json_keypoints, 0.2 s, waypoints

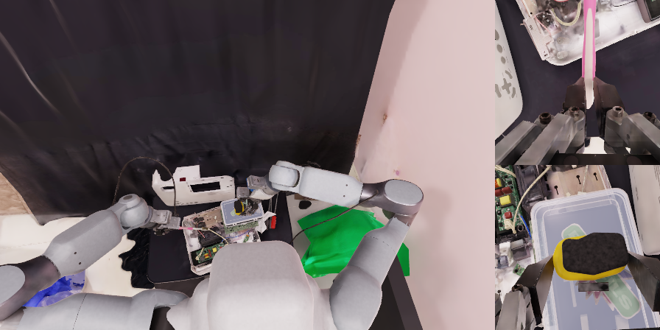R 398 35 152, -3 53 -85, 100 5 -1, 64. L 337 305 136, 11 -19 -98, -98 13 -14, 8. Camera -2 15 1212, 49 -2 -87, -6 -100 -1
{"right": {"points": [402.1, -28.1, 253.7, 356.3, 33.0, 152.1, 440.0, 37.3, 151.5]}, "left": {"points": [324.0, 328.3, 253.4, 323.4, 307.1, 134.4, 350.8, 303.3, 138.3]}}

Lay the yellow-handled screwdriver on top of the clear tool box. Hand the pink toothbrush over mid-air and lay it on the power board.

{"right": {"points": [401.5, -26.2, 250.9, 347.2, 35.2, 149.4, 449.4, 40.6, 149.6]}, "left": {"points": [324.2, 327.7, 253.4, 327.5, 306.0, 135.0, 347.1, 303.3, 137.7]}}
